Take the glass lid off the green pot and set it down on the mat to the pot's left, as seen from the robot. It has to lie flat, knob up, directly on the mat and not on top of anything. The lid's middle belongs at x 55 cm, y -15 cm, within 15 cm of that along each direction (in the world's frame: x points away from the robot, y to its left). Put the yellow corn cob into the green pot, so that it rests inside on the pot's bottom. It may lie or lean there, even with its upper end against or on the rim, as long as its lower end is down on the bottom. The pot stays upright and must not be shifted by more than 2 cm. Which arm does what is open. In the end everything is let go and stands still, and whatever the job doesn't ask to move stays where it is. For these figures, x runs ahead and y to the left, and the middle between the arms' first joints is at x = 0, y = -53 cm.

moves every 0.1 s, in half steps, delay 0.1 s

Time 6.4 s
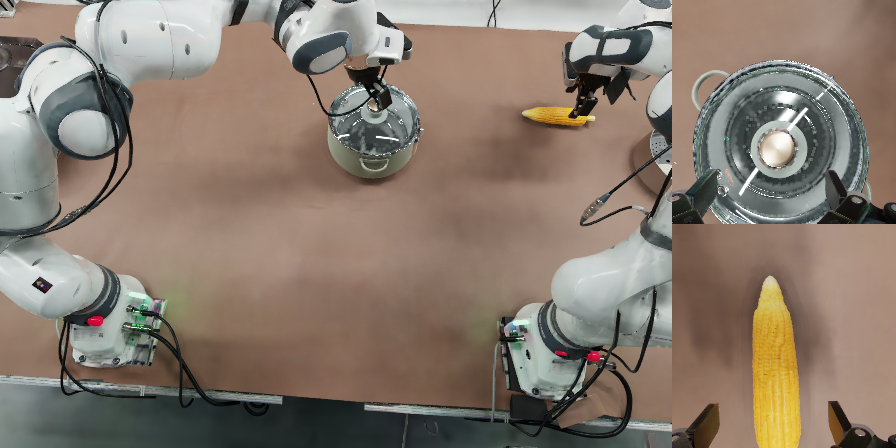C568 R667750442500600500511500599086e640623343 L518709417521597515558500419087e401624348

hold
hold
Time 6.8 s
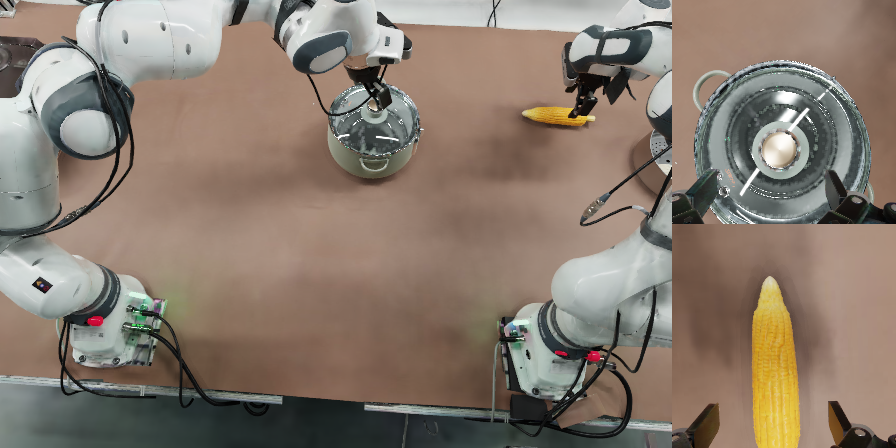C568 R667750443500600500511500599086e640623343 L518709417521597515559500419087e402624349

hold
R500508500 L504508502
R500516498 L508516503
R498538498 L515538507
R496556496 L523556508
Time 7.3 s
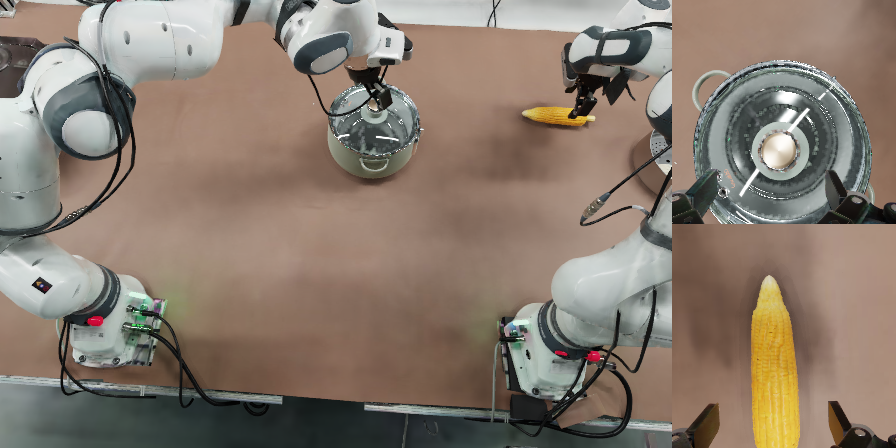C568 R667752443500600500511500599086e641624344 L518711417520597515559500419087e403626349

R496560496 L523558508
R498556494 L525554508
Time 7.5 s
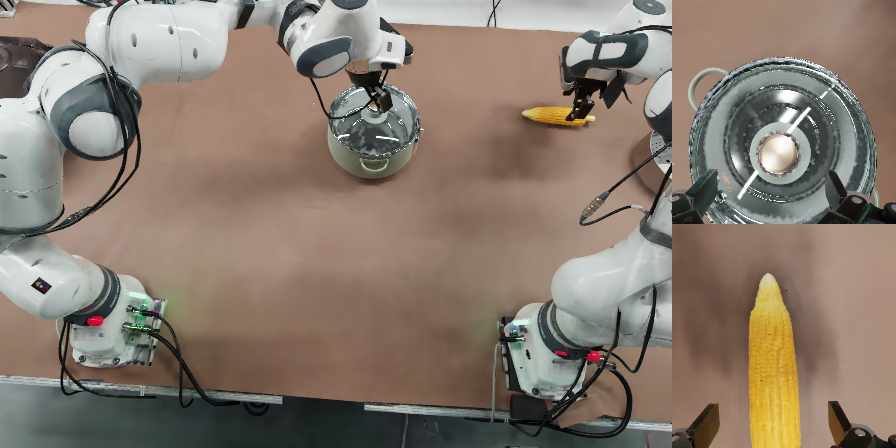C568 R667756443500600500510500599086e641625345 L519715417519597514559501419087e404628350

R498544496 L521542509
R500532498 L515532509
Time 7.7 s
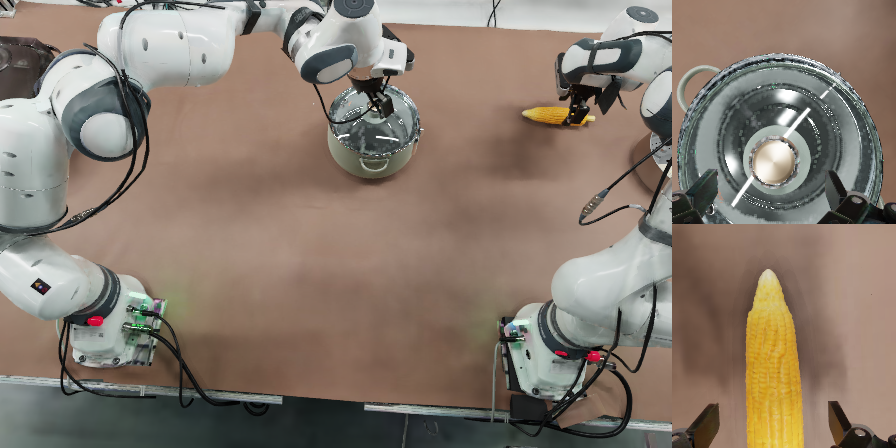C568 R667760442500600500510500599086e642627346 L520719418519597514559500419087e405630351

R500522498 L511522507
R500518500 L506518506
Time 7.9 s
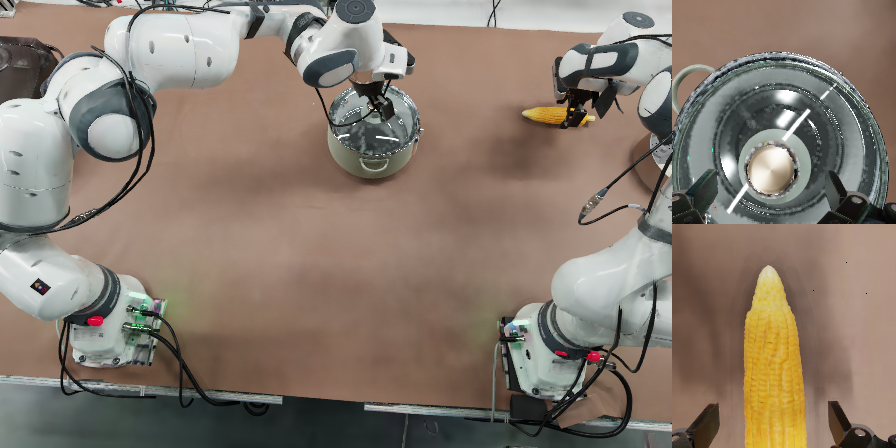C568 R667763442500600500510500600086e642628347 L521722418519597514559500419087e406631352

R500510500 L506510504
R500504500 L506504504
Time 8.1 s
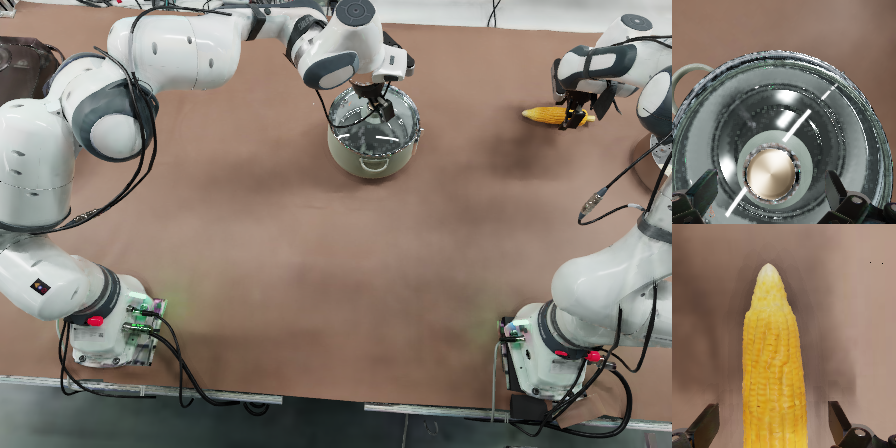C568 R667764442500600500510500600086e642629348 L521723418519597514559500419087e406632352

L506500504
L504498504
